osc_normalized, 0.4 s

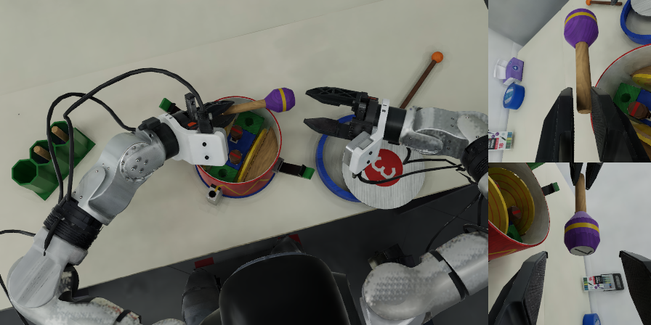R 301 -130 201, 49 85 -16, 42 -7 91, 55. L 323 -5 206, 33 -84 -43, -73 7 -68, 12. Camera 86 30 932, 21 -5 -98, -24 -97 0

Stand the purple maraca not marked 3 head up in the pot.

[0.063, 0.089, -0.025, 0.000, 0.000, 0.000, -0.37, 0.000, 0.000, 0.000, 0.000, 0.000, 0.000, 1.00]
